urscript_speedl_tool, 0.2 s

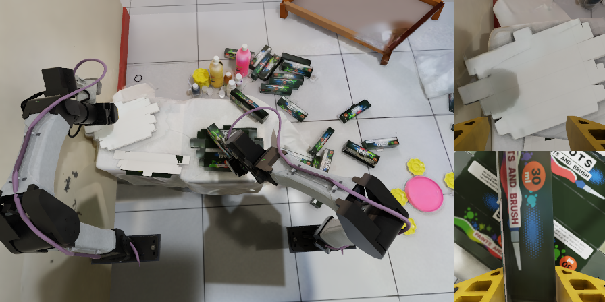R 37 809 234, -28 90 33, 80 3 60, 32. L -385 705 348, -2 91 41, 100 0 5, 59. Camera 846, 0 95 31, 100 0 0

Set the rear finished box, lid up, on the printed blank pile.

speedl(in_tool([-0.001, -0.002, 0.005, 0.00, 0.00, -0.02]), a=5) # right
rq_move(176) # right
speedl(in_tool([0.000, 0.000, 0.000, 0.00, 0.00, 0.00]), a=5) # left
rq_move(94) # left
